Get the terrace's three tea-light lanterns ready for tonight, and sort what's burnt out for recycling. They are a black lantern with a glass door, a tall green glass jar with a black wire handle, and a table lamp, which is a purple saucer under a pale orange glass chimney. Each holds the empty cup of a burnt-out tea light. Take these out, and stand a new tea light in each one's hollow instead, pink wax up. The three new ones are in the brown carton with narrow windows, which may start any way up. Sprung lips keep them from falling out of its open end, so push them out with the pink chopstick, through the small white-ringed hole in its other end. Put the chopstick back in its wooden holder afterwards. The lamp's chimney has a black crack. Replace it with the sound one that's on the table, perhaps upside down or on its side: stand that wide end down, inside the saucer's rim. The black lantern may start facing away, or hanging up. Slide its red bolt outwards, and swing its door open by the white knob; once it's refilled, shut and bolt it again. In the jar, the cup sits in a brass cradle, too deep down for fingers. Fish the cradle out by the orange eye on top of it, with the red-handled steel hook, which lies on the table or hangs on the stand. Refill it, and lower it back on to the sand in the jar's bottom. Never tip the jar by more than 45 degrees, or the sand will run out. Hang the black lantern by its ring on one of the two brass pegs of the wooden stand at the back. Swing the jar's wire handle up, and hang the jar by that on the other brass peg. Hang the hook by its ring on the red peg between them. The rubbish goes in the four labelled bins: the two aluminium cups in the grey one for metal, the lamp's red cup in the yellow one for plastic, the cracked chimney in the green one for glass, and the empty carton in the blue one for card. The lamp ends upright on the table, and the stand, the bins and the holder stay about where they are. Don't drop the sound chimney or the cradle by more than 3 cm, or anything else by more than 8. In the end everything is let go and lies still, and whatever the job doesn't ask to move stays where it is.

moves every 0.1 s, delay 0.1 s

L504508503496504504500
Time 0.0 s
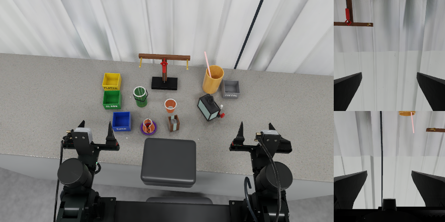C563 R569655321507507599400504507085 L443659324504509599400502504085

L508517507492508508500
L513522509490512511500
L514521509490514512500
L515520510490514513500
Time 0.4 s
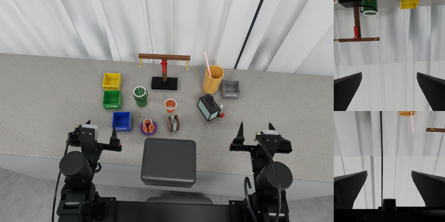C563 R569655321507507599400504507085 L446668326512523597401495514085

L515517511491515512500
L515518511492516511493
L515519512493517510493
L516520512493518510500
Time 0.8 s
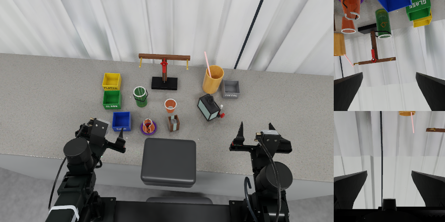C563 R569655321507507599400504507085 L451678329525541588407486533080

L517519512493518509500
L518521512493519507500
L519523512493520506500
L519525511493521505500
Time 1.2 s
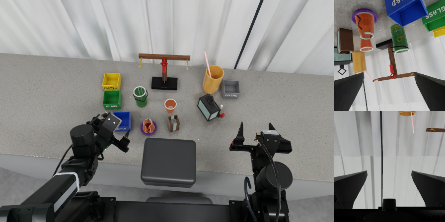C563 R569655321507507599400504507085 L457687333539555574418484555078

L518525511494521504500
L519527511493521502500
L519529510493522500500
L513518504496514499500
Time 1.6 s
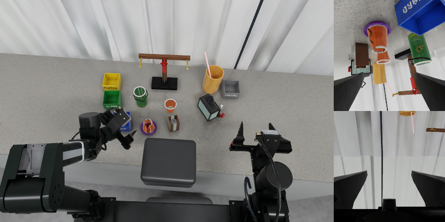C563 R569655321507507599400504507085 L463698338552564556435487575078

L512516502496512498500
L513518505496513497500
L513520504495513497500
L510513500497510497500
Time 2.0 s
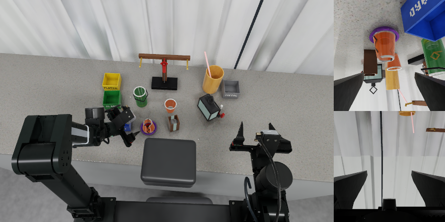C563 R569655321507507599400504507085 L467705341561566544447492585078

L509510500497508497500
L508510500497508497500
L507509499497507497500
L507508498498506498500
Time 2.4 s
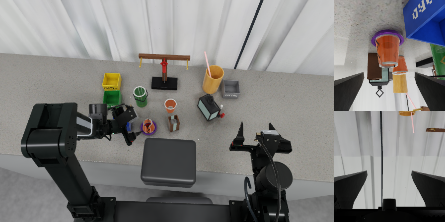C563 R569655321507507599400504507085 L469709343566566536455496589078

L506508499498506498500
L506508499498506497500
L506507498497505497500
L506506497497504497500
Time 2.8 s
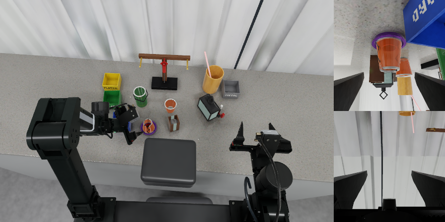C563 R569655321507507599400504507085 L470712344568566532460498592078

L504504497498503498500
L503502496499502498500
L503501497
L503501497
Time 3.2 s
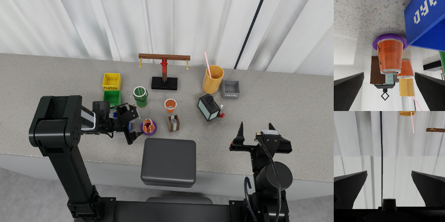C563 R569655321507507599400504507085 L471713344569566530462499592078

L503501497
L503501496
L502501497
L501501498
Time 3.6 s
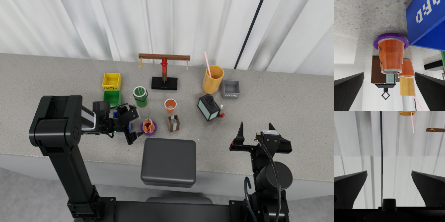C563 R569655321507507599400504507085 L472713343570565529462499593078

hold
hold
hold
L506506504
L511510508
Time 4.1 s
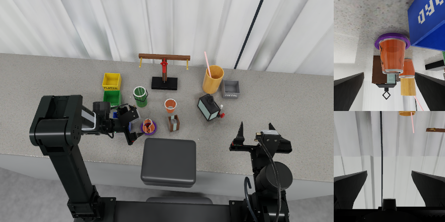C563 R569655321507507599400504507085 L472713343571565528463500593078

L509508509
L507507508
L506508508
L507508507
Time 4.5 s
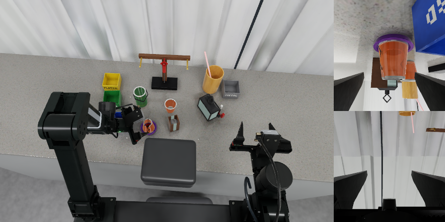C563 R569655321507507599400504507085 L476717345572564527464501593078

L503504506
L502503506
L502504506
L504506505
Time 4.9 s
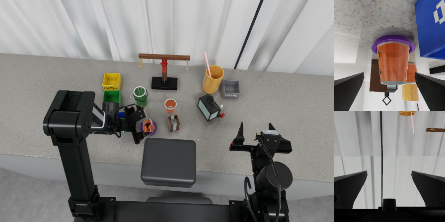C563 R569655321507507599400504507085 L478718346572564527464501593078

L504506505
L504505506
L501503505
L500501504
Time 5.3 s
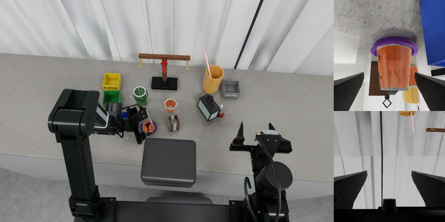C563 R569655321507507599400504507085 L480720346572564527464501593078

L498500504501499501460
L498501503501499501460
L498501503501499501471
L499501501500499501490
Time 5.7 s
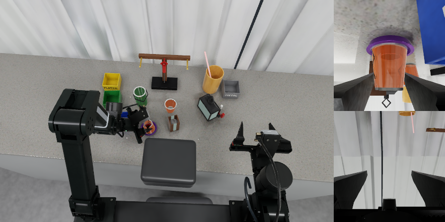C563 R569655321507507599400504507085 L480720347572564528464500593045

L499501501500499501491
L499501501500499501491
L499501501
L499501501
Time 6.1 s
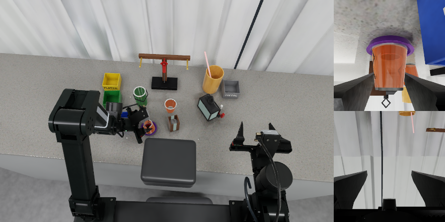C563 R569655321507507599400504507085 L480720347571564528463500593045

L499501501
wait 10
L500491500
L500481500
L498468501
L498460501499501495490
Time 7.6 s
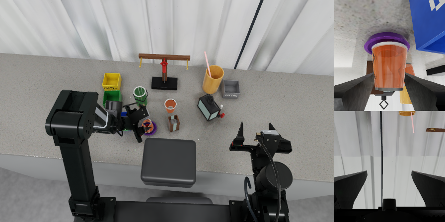C563 R569655321507507599400504507085 L479717348568567530461498592045

L489466509499500495490
L482474515499500494490
L478480517499499494490
L479483517500500494490
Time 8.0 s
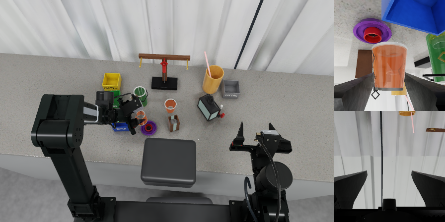C563 R569655321507507599400504507085 L471708354566568533457498590045

L479486518500500494490
L478489519500500494490
L488491511500501494490
L489491511500500494490
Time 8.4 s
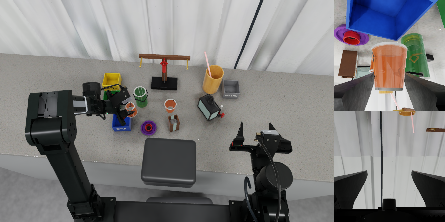C563 R569655321507507599400504507085 L460706362564568536453498588045

L484492515500500493490
L477491521501499493490
L487492513501500494490
L490491512501500494490
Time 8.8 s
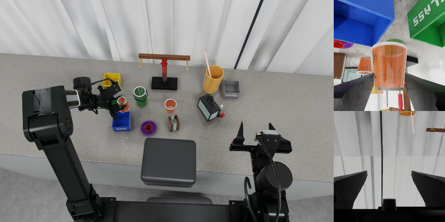C563 R569655321507507599400504507085 L451706368562568538450498586045

L485491518501500493490
L477491522501499493490
L486491513501499493490
L489492512501500493490
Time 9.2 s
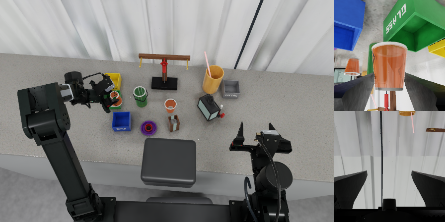C563 R569655321507507599400504507085 L442706375561568540447498585045

L485493518501500493490
L484493518501499494490
L491503510501500494490
L501510504501501494490
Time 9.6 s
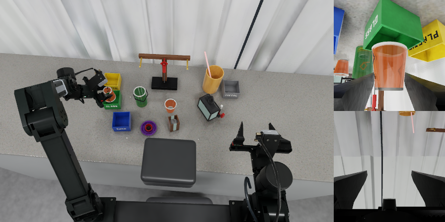C563 R569655321507507599400504507085 L434707381560568542444498583045

L505512502501502494490
L505502503503501494490
L503506500501501496490
L504504501501501495490
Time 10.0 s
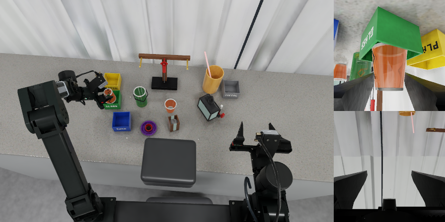C563 R569655321507507599400504507085 L434712382561567542444499583045

L504503501502501495490
L504501502502501495490
L504500502502501495490
L504501501502501495490
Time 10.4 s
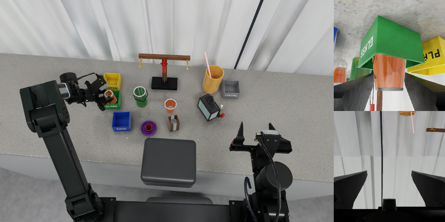C563 R569655321507507599400504507085 L434716382561568541444499583045

L504501501502501495490
L504499501502501495490
L505496500501501495490
L505494501502501495490
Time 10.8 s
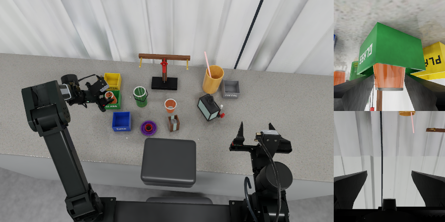C563 R569655321507507599400504507085 L434718382561568542444499583045

L505494501502501495490
L505494501501501495490
L505493501501501495490
L505494500501501495490
